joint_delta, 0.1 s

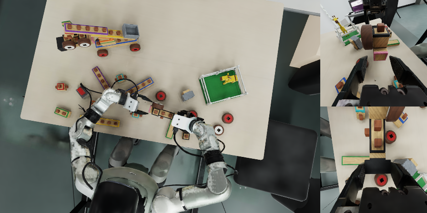R joints -108 -75 124 -1 59 -3 39, 298 -134 88, 17 51 -84, 99 -6 16, 52. L joints -56 42 -45 28 -35 -9 -67, 309 13 94, -3 -93 -37, -98 10 -17, 52. Camera 268 -50 935, 7 1 -100, 25 -97 0

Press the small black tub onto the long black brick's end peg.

R549531467577581429584460 L524545539507433500441501
